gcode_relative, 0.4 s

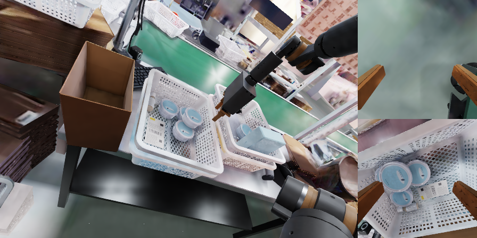R 470 -567 225, 6 1 -100, -51 86 -2, 72. L 269 411 -401, 21 -1 -98, 0 -100 1, 72. Base. Head -49 54. Camera 330 -29 509, 33 -73 -60, -58 -66 48

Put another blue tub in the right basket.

M100 (base) 19.4 -5.0 0.0
